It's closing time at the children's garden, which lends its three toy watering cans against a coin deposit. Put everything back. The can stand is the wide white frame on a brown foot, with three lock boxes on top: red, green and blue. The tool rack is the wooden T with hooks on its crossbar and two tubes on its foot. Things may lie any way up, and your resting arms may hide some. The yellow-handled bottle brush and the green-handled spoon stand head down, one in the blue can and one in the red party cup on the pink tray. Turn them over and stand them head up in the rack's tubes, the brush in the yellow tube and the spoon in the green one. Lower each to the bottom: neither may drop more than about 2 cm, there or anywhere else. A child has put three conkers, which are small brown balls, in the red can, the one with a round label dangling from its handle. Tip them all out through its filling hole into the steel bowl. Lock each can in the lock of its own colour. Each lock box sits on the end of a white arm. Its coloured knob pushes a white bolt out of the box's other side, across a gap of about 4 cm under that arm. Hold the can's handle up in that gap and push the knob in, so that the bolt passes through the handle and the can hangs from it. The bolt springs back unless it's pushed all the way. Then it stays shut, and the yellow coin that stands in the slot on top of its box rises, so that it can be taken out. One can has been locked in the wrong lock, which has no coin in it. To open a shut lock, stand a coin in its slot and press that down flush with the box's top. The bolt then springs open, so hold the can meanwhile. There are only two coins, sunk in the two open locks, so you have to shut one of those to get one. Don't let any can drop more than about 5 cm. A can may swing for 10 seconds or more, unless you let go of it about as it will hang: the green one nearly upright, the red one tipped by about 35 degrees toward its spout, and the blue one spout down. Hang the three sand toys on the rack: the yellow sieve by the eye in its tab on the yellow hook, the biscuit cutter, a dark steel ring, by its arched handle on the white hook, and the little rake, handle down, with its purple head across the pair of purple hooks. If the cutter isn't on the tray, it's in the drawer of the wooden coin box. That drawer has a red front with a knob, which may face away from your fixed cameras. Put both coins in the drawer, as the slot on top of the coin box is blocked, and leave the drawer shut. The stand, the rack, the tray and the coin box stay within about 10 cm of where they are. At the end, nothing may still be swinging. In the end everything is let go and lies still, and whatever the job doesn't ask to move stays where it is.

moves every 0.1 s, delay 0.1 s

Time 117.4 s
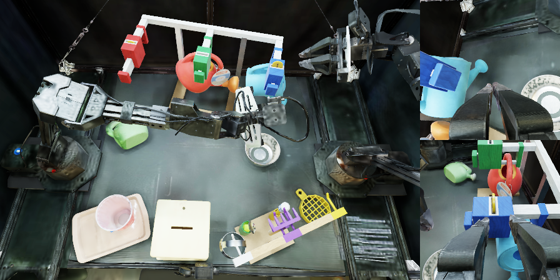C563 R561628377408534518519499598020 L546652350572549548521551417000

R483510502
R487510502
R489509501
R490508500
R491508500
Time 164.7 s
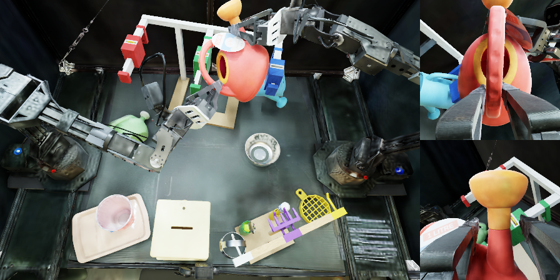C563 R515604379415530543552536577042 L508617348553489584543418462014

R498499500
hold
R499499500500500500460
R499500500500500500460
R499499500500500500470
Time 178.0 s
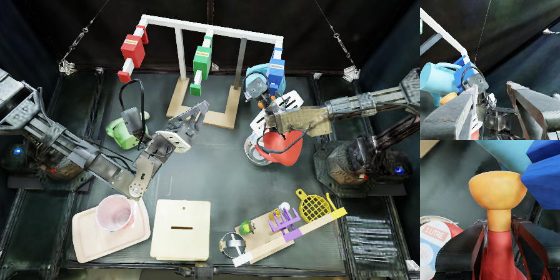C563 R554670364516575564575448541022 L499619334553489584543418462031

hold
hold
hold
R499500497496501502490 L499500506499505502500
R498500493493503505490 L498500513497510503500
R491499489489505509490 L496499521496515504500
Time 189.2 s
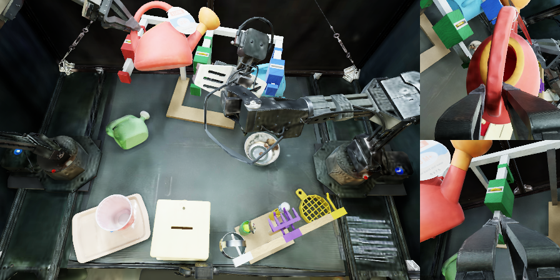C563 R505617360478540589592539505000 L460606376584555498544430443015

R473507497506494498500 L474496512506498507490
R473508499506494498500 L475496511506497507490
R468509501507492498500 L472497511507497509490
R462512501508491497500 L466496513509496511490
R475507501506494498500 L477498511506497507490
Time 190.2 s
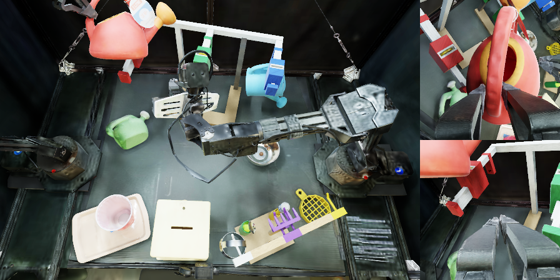C563 R477630359459524588590526534000 L435602383566573518564459435015

R470506506507493499500 L476501514506496510490
R463511507509491498500 L471501516508495511490
R476505506506494499500 L480501513505496508490
R477505508506494500500 L480502514504496508490
R472506508508493500500 L477504517505497510490
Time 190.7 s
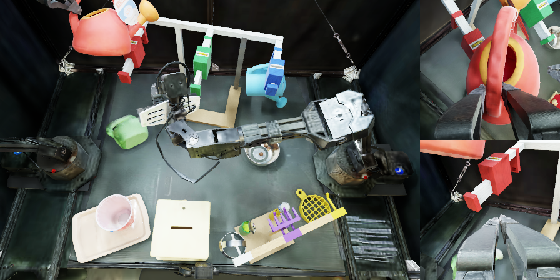C563 R466635359451518585587519546000 L426602386556578528571473435015

R465510509509491499500 L471506520506496512490
R464510511509490500500 L469509523505496514490
R464510513509489500500 L469511525504497515490
R467508513509490500500 L471512525504497514490
R471506513507491501500 L473519528501500514490
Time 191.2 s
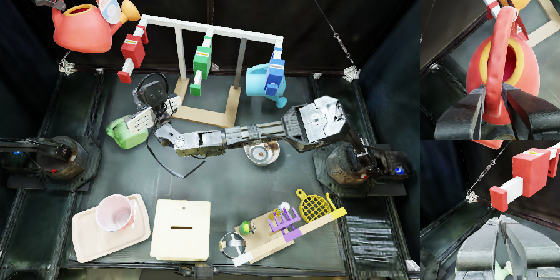C563 R451643361439510579579509560000 L414603392541583537575493434015

R475504513506491502500 L473524531499502515490
R479501511505492502500 L476527530497502514490
R484499512504494502500 L481534528495504512490
R487497511503495502500 L485540528493507511490
R489495509503496503500 L487540526492508509490
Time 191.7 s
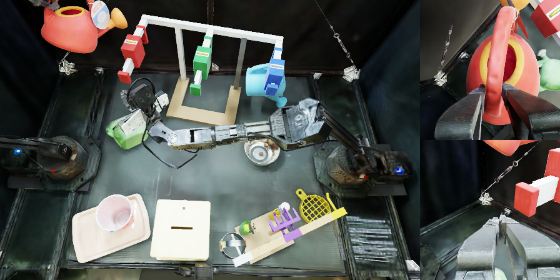C563 R439651365428504569569501572000 L403611402524589537570511429015

R493493509502497503500 L492542524492510506490
R495492507501498502500 L496545522492511504490
R497490508 L498543520492511502490
R499489507 L503544517493512500490
R500489505 L507545516495513499490
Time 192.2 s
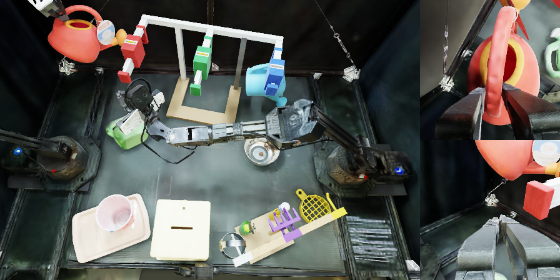C563 R436653366425502566566499576000 L401626410523594526554510416015

R502487506 L508542514495512498490
R501488505 L511541513497512496490
R502488506 L514543512499513495490
R502488505 L513537510500511496490
R502489505 L517536509501511495490
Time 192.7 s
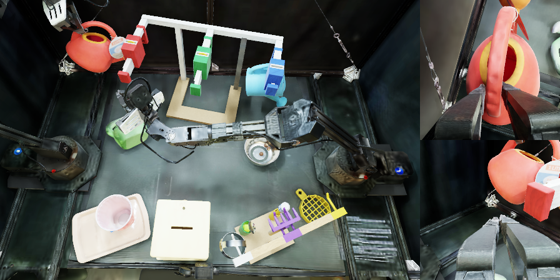C563 R436653366425502566566499576000 L406640414531593520535508407015

R502491504 L521538509503513495490
R501491502 L519533506502511495490
R501493500 L522533504503511495490
R501492500 L523533504503510494490
R501494500 L520529503503508495490
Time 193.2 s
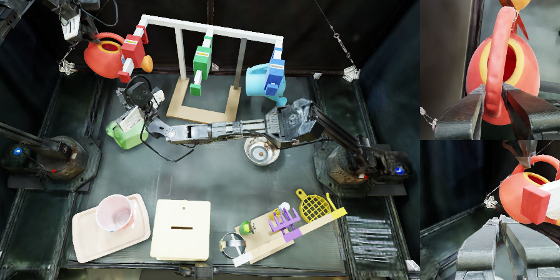C563 R436652368425502566566500575000 L414653418541589520516515402015

R501495500 L518526501501507495490
R500496500 L516523500500506496490
L514521500499505496490
L512518500499504497490
L510517499498503497490
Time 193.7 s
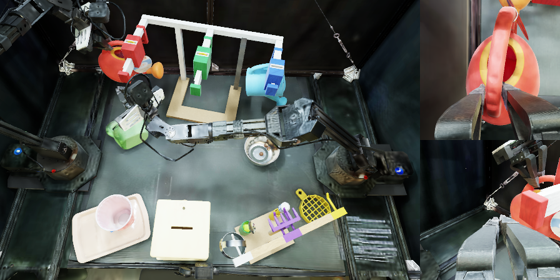C563 R436650368425501566566500575000 L421660419549585520505520402015

L509516499497502497490
L509514500497502497490
L507513499497501497490
L507515498496501498490
L507514498497502498490
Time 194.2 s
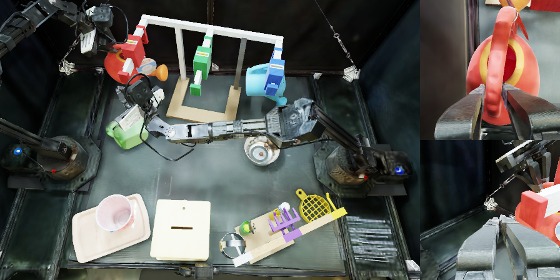C563 R436650368425501566566500575000 L424663419553583518502520402015

L506512499497501498490
L503511498497500499490
L502509499497500499490
L502508498497500499490
R500502500 L502508498497499500490
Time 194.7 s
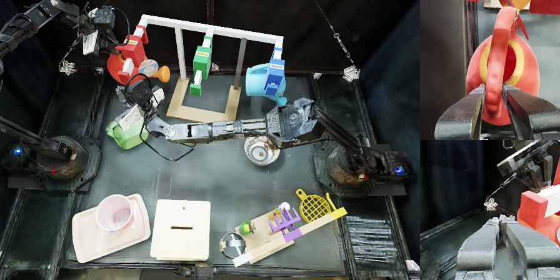C563 R436650368425501566566500575000 L426664419554582517500520402015

L500509498497499500490
R500502500 L501507499
L500504500
R500502499 L501502500
hold
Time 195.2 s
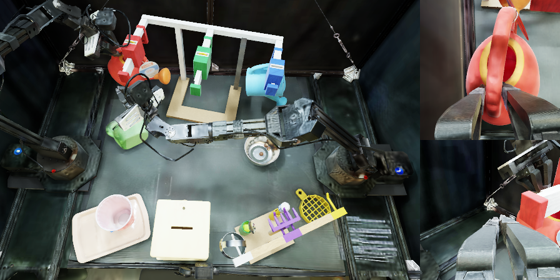C563 R436650368425501566566500575000 L426666418554582516500518402015

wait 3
L506494499
L513489497500500499490
R502502506 L518483496
R503501514 L519478498
R505498521 L519476499502500499490
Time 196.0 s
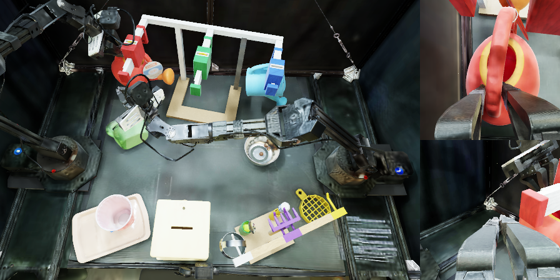C563 R436651368425501566566500575000 L430664417555582514502515401015

R506496524 L519475499503500498490
R506495524 L515477500503500498490
R505496522 L513479499504501499490
R504497520 L507482501504501499490
R506496525 L503485502504501499490
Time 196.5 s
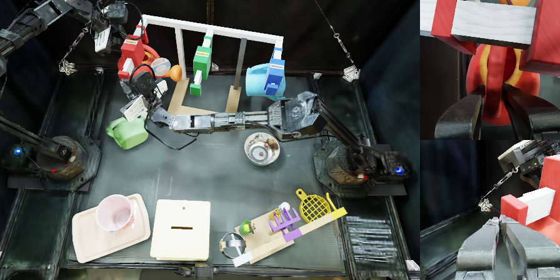C563 R437651375425501566566500575000 L437660416556582513502514401015

R508498532 L500487502504500500490
R509497536 L500488502503500500490
R509497535 L499488503504500499490
R509497531 L500489502504500499490
R510497532500503501500 L499491501
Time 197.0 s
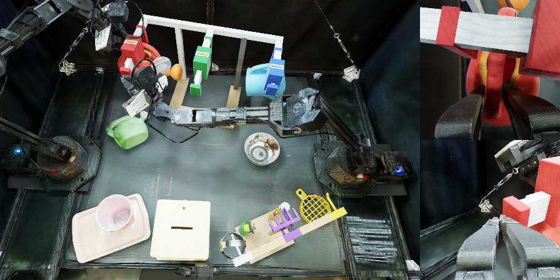C563 R437651379423501563563500577000 L438658416556582514502515401015

R511497532500503501500 L500494501
R509497528500504501500 L500497501
R509497524500504501500 L500500500
R508497522500504501500
R508497522500504501500
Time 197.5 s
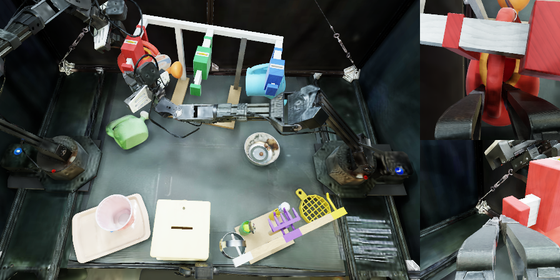C563 R438651383422501563563500578000 L438656416556581516502517402015

R508496521500504501500
R508498521500504501500
R504497508499503501500
R501498493
R497498479
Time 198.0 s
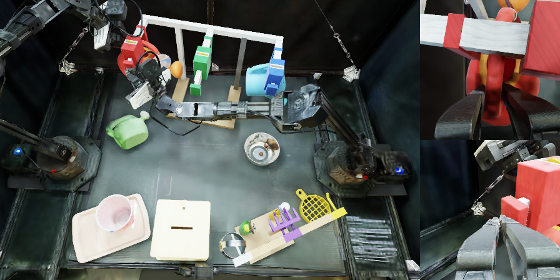C563 R440651386424501565565501576000 L438656416556581516502518402015

R493498470
R490498463
R488498462501497500500
R488498462501496500500
R487501462500495500500
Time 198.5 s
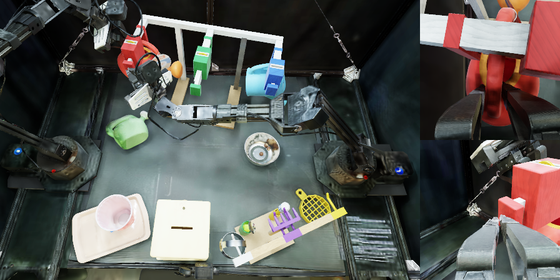C563 R441649384428500569569501572000 L438656416556581516502518402015

R488504465500495499500
R489504469501496499500
R489505470501496499500
R489505471500497499500
R489507471500496499500
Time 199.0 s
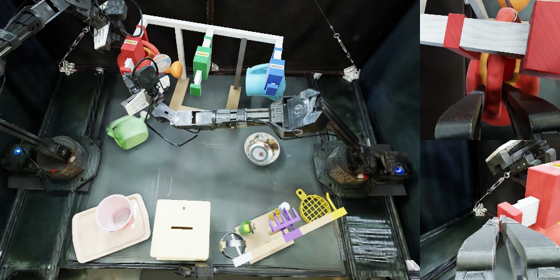C563 R439648379427500568568501573000 L438656416556581516502518402015

R490508472500496499500
R490508475500496499500
R491509477501496498500
R491509477501496498500
R491508477500496499500
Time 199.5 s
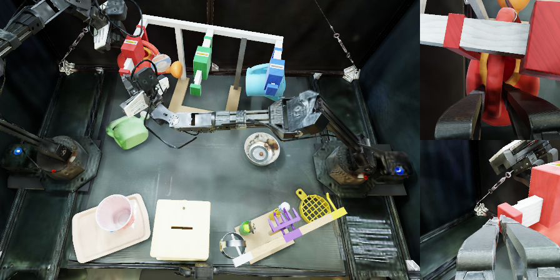C563 R439648377427500568568502573000 L438656416556581516502518402015

R492508480500496499500
R494505486
R497501492
R499501497
R499499498
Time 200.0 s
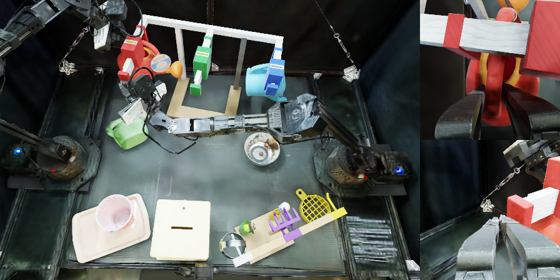C563 R437650373425500566566501575000 L438656416556581516502518402015

hold
hold
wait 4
R502500507
R504501516
R505500523
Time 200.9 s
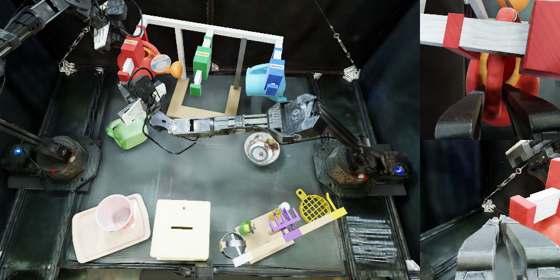C563 R437650372424500565565501576000 L438656416556581516502518402015

R508500529
R510498534
R510497532
R509495526
R511493531500504501500
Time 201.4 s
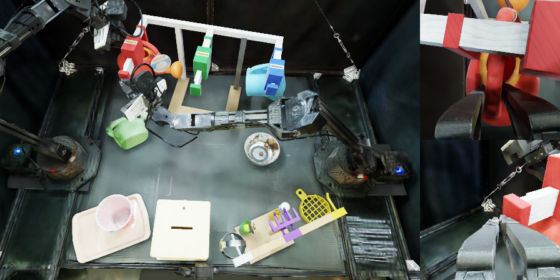C563 R436651376422501563563500578000 L438656416556581516502518402015

R512494534500504500500
R513494537500504501500
R513493535500504501500
R513493534500505501500
R513493534500505501500
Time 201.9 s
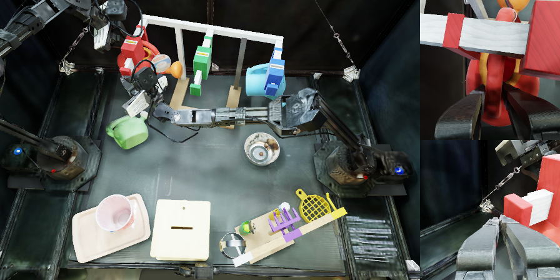C563 R437652379422501563563500578000 L438656416556581516502518402015

R513492532499504501500
R513493534499504501500
R513493534500505501500
R513493533500505501500
R513493530500505501500
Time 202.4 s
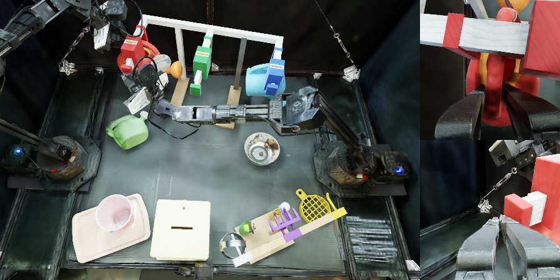C563 R437652382422501562562499578000 L438656416556581516502518402015

R513494530500505501500
R512493528500505501500
R512494528499505501500
R512493528499505501500
R511494524500504501500
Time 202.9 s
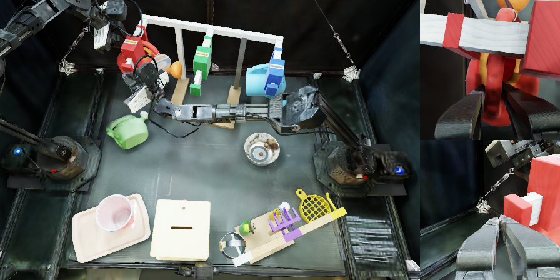C563 R438652384422501563563500578000 L438656416556581516502518402015

R508494518500503501500
R505495510
R502496504
R502498504
R502497503
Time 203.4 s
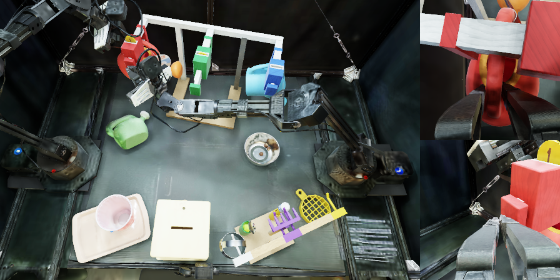C563 R440651388424501565565500576000 L438656416556581516502518402015

R502497503
R501497503
R501499503
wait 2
R499500494 L500502501499501500490
R497500489 L500503501499502499490
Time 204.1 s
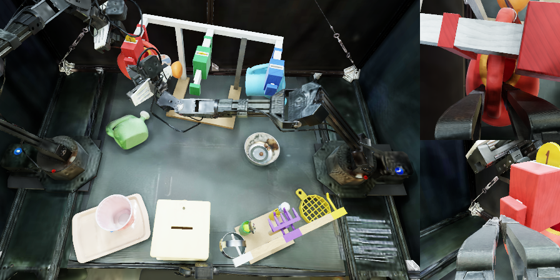C563 R440650388424501565565501576000 L438656416556581516502518402015

R497500487 L501504501
R494500482 L500504502
R492500479 L499506503499501499490
R491500477 L500506503
R490501474 L500508502
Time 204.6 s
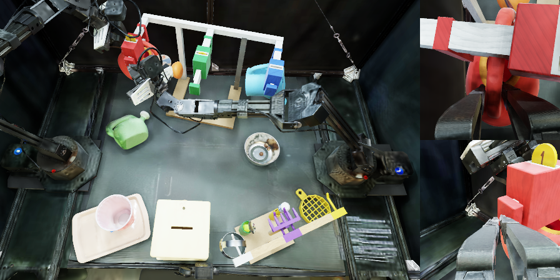C563 R441650389426501567567501574000 L438656416558580515499519402015

R490503474 L500507502
R489503471501497500500 L499507502
R488503468501497499500 L499506502
R487505468500496499500 L500505502
R487507469500495499500 L499506502497499500519
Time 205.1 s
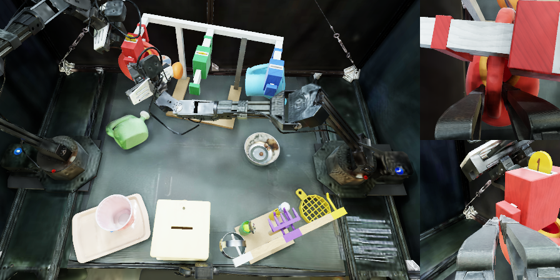C563 R442648388428500570570501572000 L438656416558580515499519402015

R487509470500495499500 L500505502498500500519
R487509470500495499500 L499503502499500500515
R487510470500495498500
R486510471500494498500
R487511472500495498500
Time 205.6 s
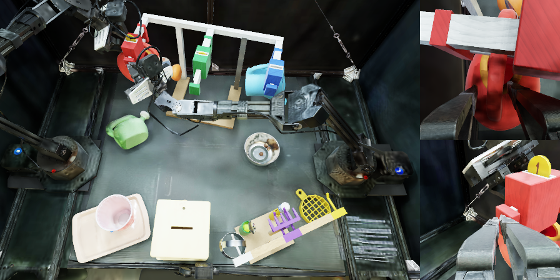C563 R442647388429499570570502571000 L438658416558580514499517401032

R490510476500496498500
R493506483500497499500
R497504493
R500502501
R501499503
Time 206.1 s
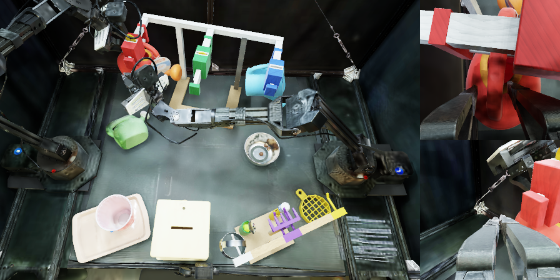C563 R438650380425500567567501575000 L438658416558580513499517401032

R501500503
R501500503
R501500503
R501500503
R501500503
R501500502
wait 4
R509489497 L495494499
R519476495500501499500 L491488497
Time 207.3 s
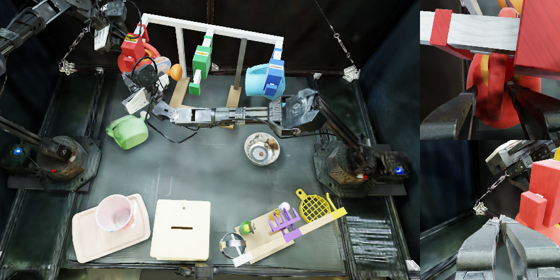C563 R439650381425501567567500575000 L438657416558580513499517401032

R517475494 L492489498
R520469492 L491485497
R523470489 L490481496
R528465487500500500500 L487479496
R520473488 L490485497
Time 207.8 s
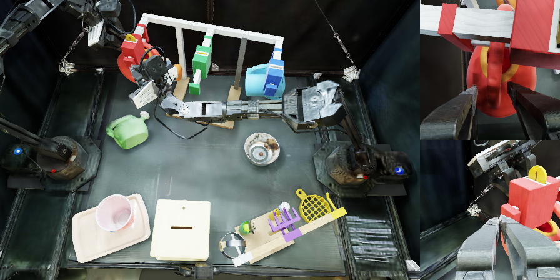C563 R447640381427502568568500573000 L435653416558580512499516401032

R520475486 L491486494501501501500
R523475484 L490486491500502501500
R528469484 L489484489500503501500
R520477486 L491488492
R520479486 L493494483502507504500
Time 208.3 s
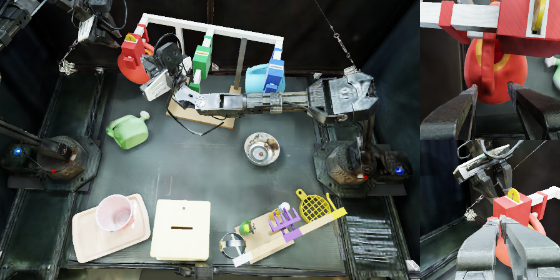C563 R456630379427501569569500573000 L431649413558581510497514401032

R524478486 L493499474502511507500
R524477485 L494501471501512507500
R524479486500498501500 L494506466501515508500
R524481486 L494509461501518509500
R519485487 L494511457502520510500
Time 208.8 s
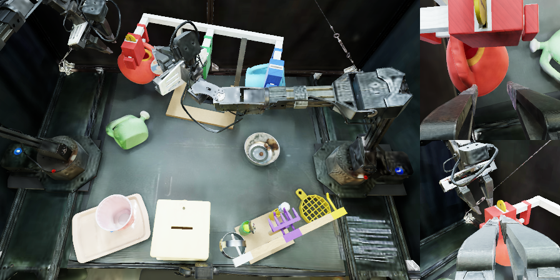C563 R466619376427501569569500573000 L428648406553585505482516403032

R514489487 L495512457502521511500
R507497489 L496513459502521510526
R502501492 L496515461502521510526
R500503493 L497516463502522510516
R499505493 L497517465502522510500
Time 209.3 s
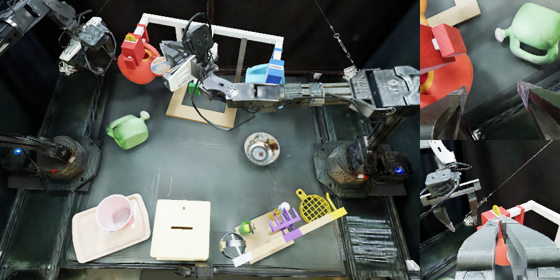C563 R472613374427500568568501573000 L426652389540592494450516415055

R499505493 L499518467502521510500
R499504493 L499519469501521510500
R499503494 L501521472501522509500
R499502497 L502523474501522509500
R499501499 L503524478501522509500
